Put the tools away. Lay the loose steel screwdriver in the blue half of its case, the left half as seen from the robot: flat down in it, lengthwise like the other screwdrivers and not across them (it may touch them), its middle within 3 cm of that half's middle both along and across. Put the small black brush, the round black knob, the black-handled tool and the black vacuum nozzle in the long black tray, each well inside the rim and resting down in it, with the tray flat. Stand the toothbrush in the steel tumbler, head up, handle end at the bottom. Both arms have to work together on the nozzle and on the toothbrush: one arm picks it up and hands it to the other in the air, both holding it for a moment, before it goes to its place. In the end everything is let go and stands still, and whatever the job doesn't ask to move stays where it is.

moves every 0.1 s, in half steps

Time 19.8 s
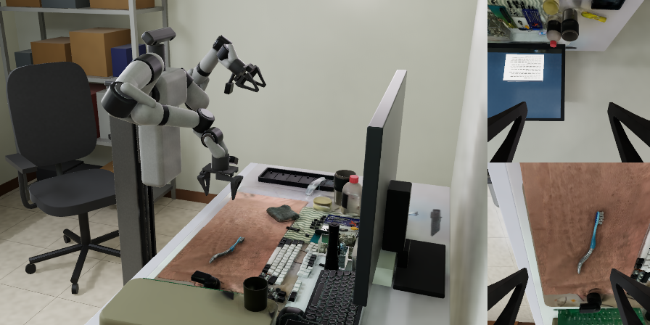C520 R481670652498600498594501465089e414582620 L517604759575561475532500595089e441620822

Le500500500
L504502496495500503500e503500500
L509502492489498506500e506502500
L515500489481498510500e508506499
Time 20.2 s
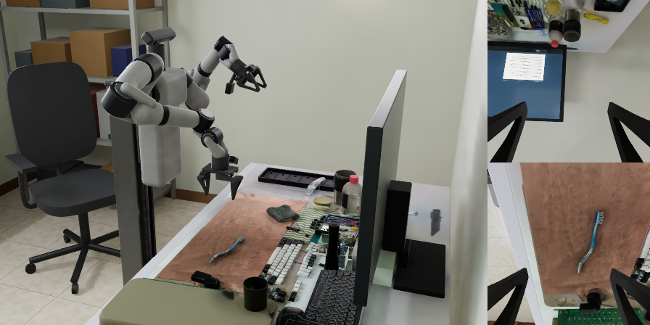C520 R481670652498600498594501465089e414582620 L518604758574562473531505595089e442620822

L518496489474498512500e508508499
L522494487467496513500e510510498
L529492485463494515500e513512498
L533490484460492518500e515512498
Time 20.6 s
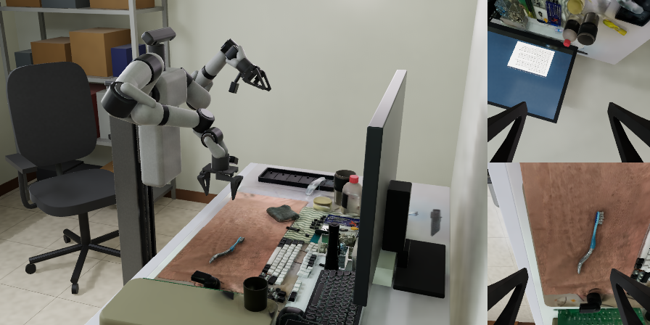C520 R481670652498600498594501465089e414582620 L523604755568562461525530592089e444622821

L539488486456492520500e517512496
L543486487452492521500e518514495
L550488488448490523500e519516493
L553488488446488525500e522518493
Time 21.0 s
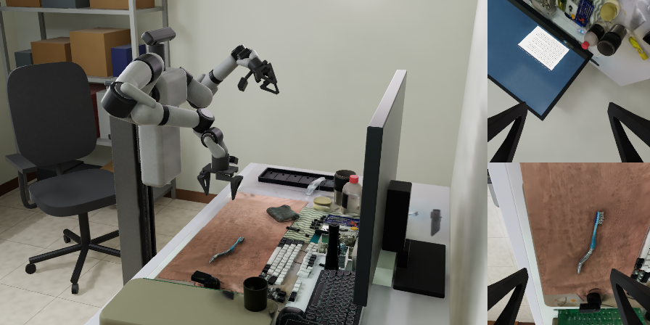C520 R481670652498600498594501465089e414582620 L532602752561557444511563577089e448625821

L557490489446486527500e524518491
L563492489445486529500e526518491
L567500490445486532500e528518490
L570508490445484535500e528518487
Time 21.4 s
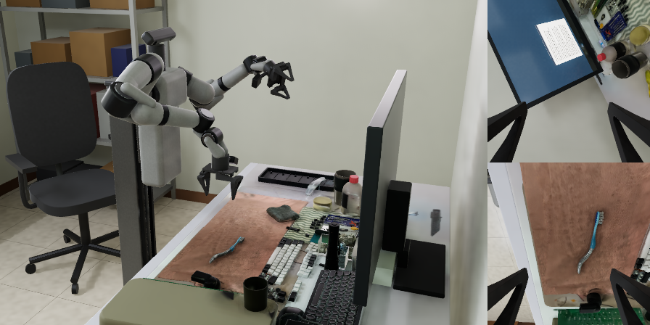C520 R481670652498600498594501465089e414582620 L545603750555546430486587547089e453629818

L570514487447482536500e529518485
L570524481450482536500e530518484
L568536477453482538500e531518482
L565548472457482542500e531516480
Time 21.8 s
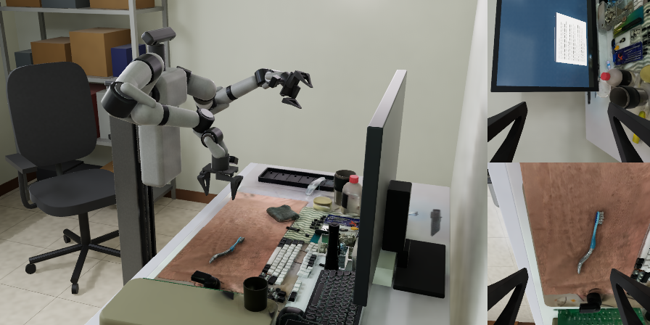C520 R481670652498600498594501465089e414582620 L558610746552537423460590516089e459632816

L559556467462484543500e533516478
L550562459467484543500e533514478
L541572451472484544500e531512477
L528578442476486545500e531510477
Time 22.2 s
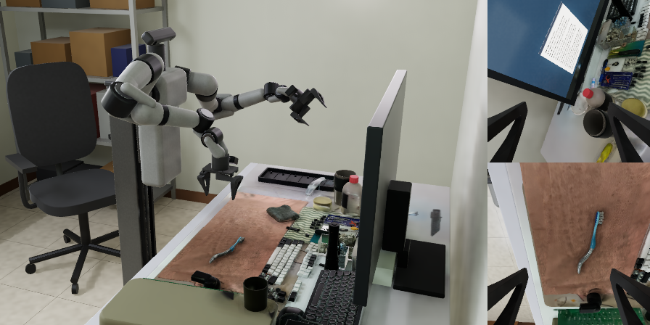C520 R481670652498600498594501465089e414582620 L568627735548536420428569488089e466635811

L516584437482488545500e530508475
L504586432489490543500e530506475
L491586431493490542500e528504474
L480584432497492540500e527504476
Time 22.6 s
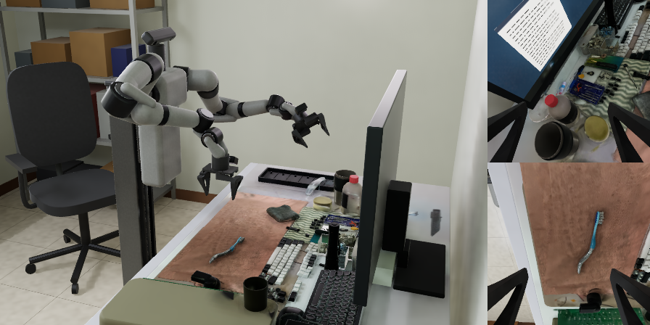C520 R481670652498600498594501465089e414582620 L568644722541544420413544479089e471637806

L469582433501496538500e524502476
L461580436505498534500e523500477
L454572443508498531500e521500479
L450568451510498528500e519500479
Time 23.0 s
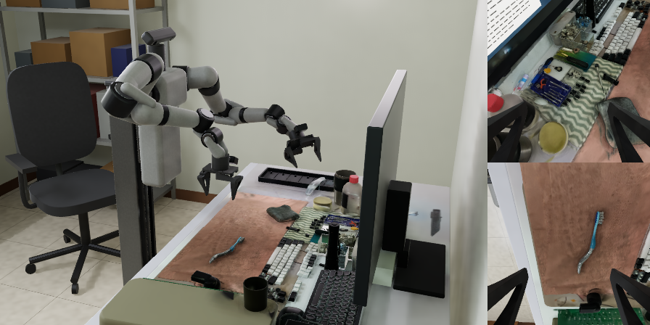C520 R481670652498600498594501465089e414582620 L557663707528557423404518479089e476637801

L449560458513500525500e517498481
L451554465513502522500e516498482
L457544473511502518500e513498485
L462538480511500515500e511498488
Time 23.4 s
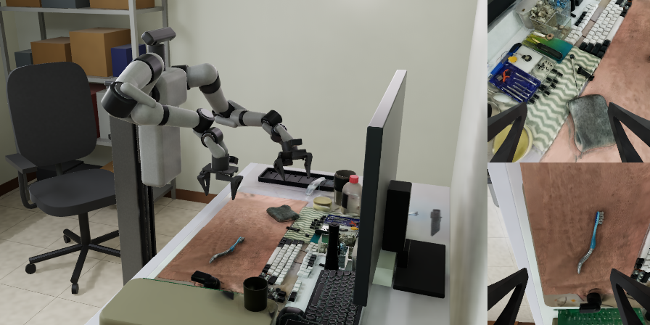C520 R481670652498600498594501465089e414582620 L547674700516567427402504482089e479637798

L468532485509500511500e508498491
L477522490507500507500e505498494
L487516497504500504500e503498497
L496508499e501500499
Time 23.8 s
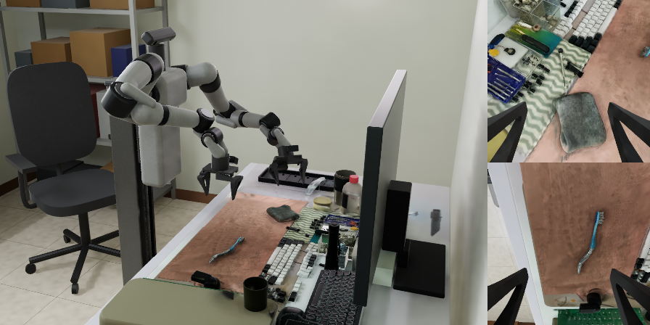C520 R481670652498600498594501465089e414582620 L542678698512570430401500483089e480636797

L500504500
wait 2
L499504501
L499504501
L499504501
L499504501
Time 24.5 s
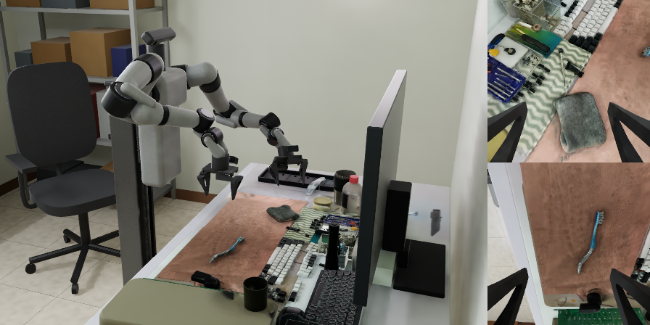C520 R481670652498600498594501465089e414582620 L543678698513570430402500483089e480636796

hold
L504514493500498500460
L505524486500496500460
L510536471500494500460
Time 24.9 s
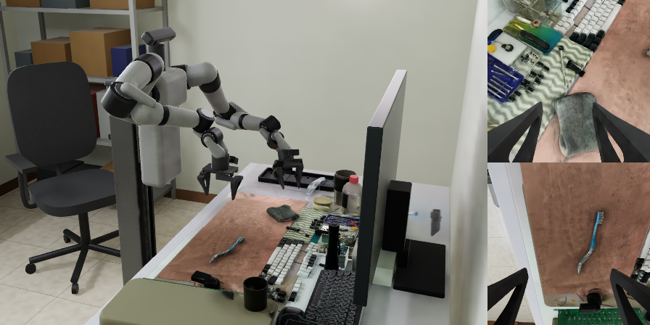C520 R481670652498600498594501465089e414582620 L543682696514571431402500480046e480638794

L513542461499492499469
L513548455499492499484
L514542454499494499500
L513538458499494499500
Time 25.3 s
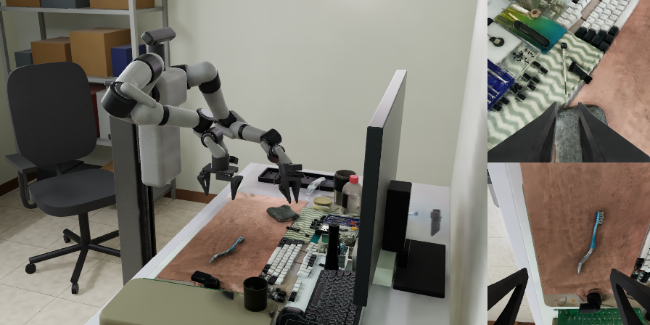C520 R481670652498600498594501465089e414582620 L545692690517572432403499475022e480643786

L515528465497494497500
L511522470
L506512481
L506508484500498497500
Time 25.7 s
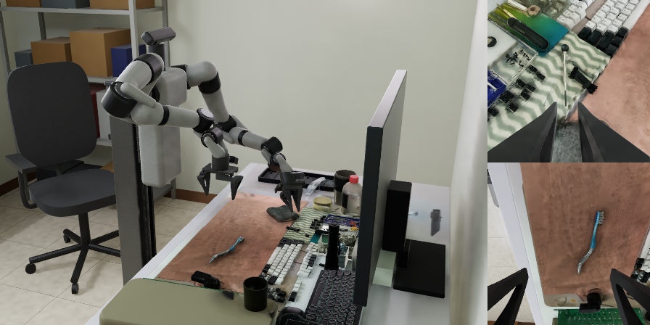C520 R481670652498600498594501465089e414582620 L547698684519571433404499472022e480646780

L510508485
L506512484499498499500
L505508486
L506504487
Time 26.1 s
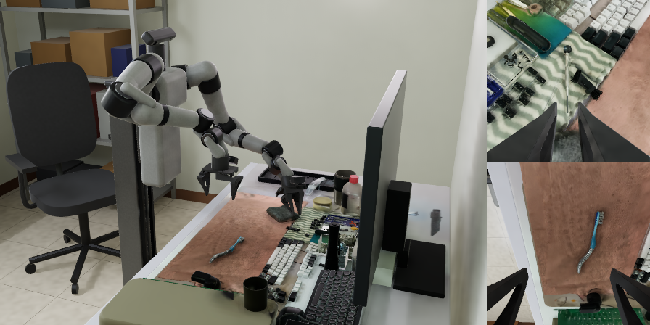C520 R481670652498600498594501465089e414582620 L547701682520572433404499470022e480647777

L505506488499498499500
L505506488
L505506488
L504502493
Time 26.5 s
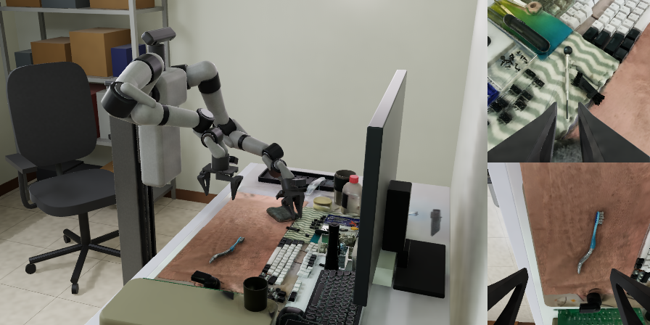C520 R481670652498600498594501465089e414582620 L548703681521571433405499469022e480648775

L504498496
L504496496
L504496496
L503496497
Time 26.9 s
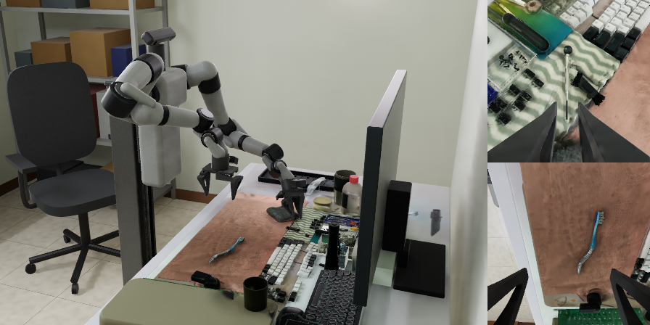C520 R481670652498600498594501465089e414582620 L548703681521571433405499469022e480648774

L503494497
L503496497
L501496499
hold
